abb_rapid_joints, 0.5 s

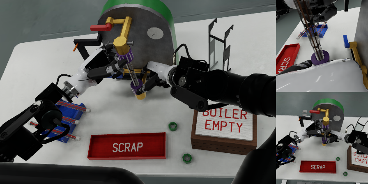R joints 70 -22 -7 77 -42 -8 -9, 442 -11 76, -15 90 -41, 98 8 -19, 37, tips -42 121 189, -44 176 205, -49 122 151, -69 128 142, -89 134 133. L joints -25 10 -51 -84 48 -2 -4, 441 -8 223, 11 -90 41, 99 9 -7, 36, tips 37 93 198, 40 163 210, 44 111 154, 66 116 149, 87 119 142. Camera 6 -209 714, 53 25 -81, 13 -97 -22
T_ROB_R: MoveAbsJ [70.4,-21.8,-6.5,77.1,-42.4,-8.1,-9.5], vmax, fine, tool0;
T_ROB_R: g_MoveTo 36.5;
T_ROB_R: Set_thumb [-42.1,121.2,189.1];
T_ROB_R: Set_index [-44.2,176.2,205.1];
T_ROB_R: Set_middle [-49.2,121.9,151.5];
T_ROB_R: Set_ring [-68.9,127.9,141.6];
T_ROB_R: Set_little [-88.6,134.4,132.5];
T_ROB_L: MoveAbsJ [-25.3,10.1,-50.7,-84.3,48.0,-2.0,-3.8], vmax, fine, tool0;
T_ROB_L: g_MoveTo 35.8;
T_ROB_L: Set_thumb [37.3,92.9,198.2];
T_ROB_L: Set_index [40.4,163.3,210.3];
T_ROB_L: Set_middle [43.6,111.2,154.5];
T_ROB_L: Set_ring [65.5,115.5,148.5];
T_ROB_L: Set_little [86.9,118.6,142.1];

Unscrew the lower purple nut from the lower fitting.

T_ROB_R: MoveAbsJ [72.5,-18.4,-8.3,62.3,-46.7,7.9,6.5], vmax, fine, tool0;
T_ROB_R: g_MoveTo 57.7;
T_ROB_R: Set_thumb [-42.4,116.6,190.2];
T_ROB_R: Set_index [-42.5,183.0,204.4];
T_ROB_L: MoveAbsJ [-35.0,12.2,-49.8,-69.1,42.9,-24.0,-6.8], vmax, fine, tool0;
T_ROB_L: g_MoveTo 58.1;
T_ROB_L: Set_thumb [37.1,87.5,198.2];
T_ROB_L: Set_index [40.1,169.5,210.1];
